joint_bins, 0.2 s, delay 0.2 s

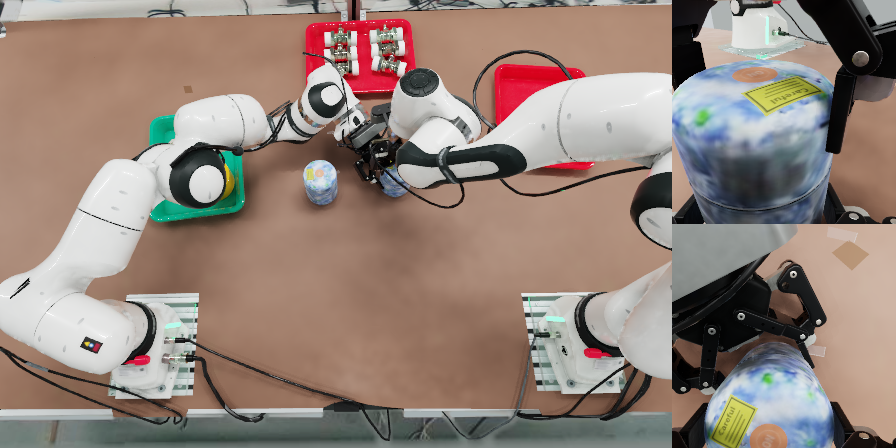R joints 44 20 2 -121 -2 141 35, 398 -107 90, 1 -1 -100, 22 -98 1, 87. L joints -24 79 -31 -53 -33 106 121, 397 -105 24, -71 -58 -41, -63 77 0, 86. Camera -62 34 1051, 31 2 -95, -2 -100 -3

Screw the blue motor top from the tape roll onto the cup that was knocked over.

128 127 128 128 128 128 128 255 129 128 128 127 128 127 128 238
